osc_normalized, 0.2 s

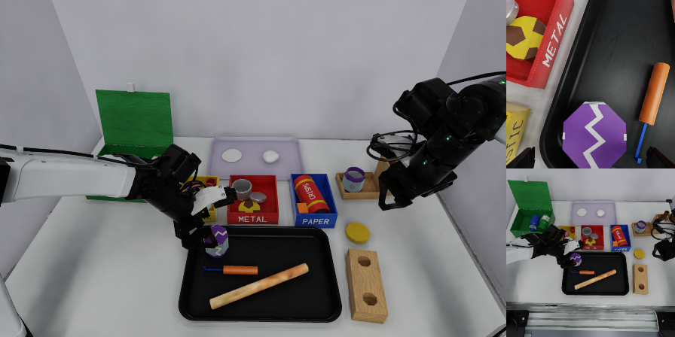R 251 -269 241, 23 12 -97, -46 89 0, 66. L 294 109 85, 16 -48 -86, -95 -31 -1, 86. Camera -169 5 677, 75 0 -66, 1 -100 1

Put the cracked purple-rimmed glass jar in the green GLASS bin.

[0.000, 0.000, 0.000, 0.000, 0.000, 0.000, -0.44, 0.002, 0.003, 0.002, 0.000, 0.000, 0.000, -0.83]
